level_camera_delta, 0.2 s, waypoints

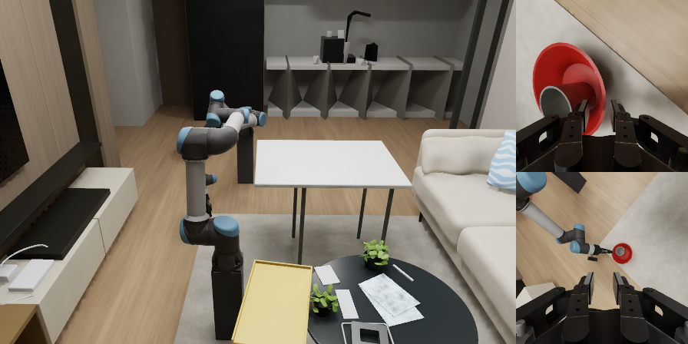R -237 818 2165, -7 87 48, 61 42 -67, 24. L -362 1586 2455, 29 87 -41, -50 50 71, 26. Camera 619, 0 45 89, 100 0 0

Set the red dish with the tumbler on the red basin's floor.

R500500500500500500501 L492506493501485500499
